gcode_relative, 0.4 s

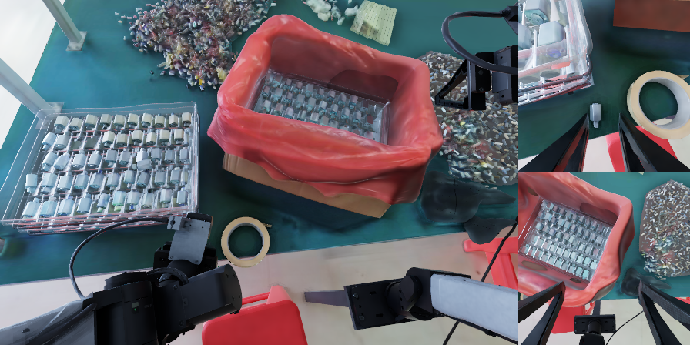R 276 -354 302, 47 -1 -88, -1 -100 0, 98. L 145 98 48, 62 -11 -77, -24 -97 -5, 42. Camera 50 16 550, 44 -11 -89, -11 -99 6

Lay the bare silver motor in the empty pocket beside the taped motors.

T2 G91 G1 X1.4 Y-0.2 Z-6.3 A0.0 B-0.2 C0.0 S43.7
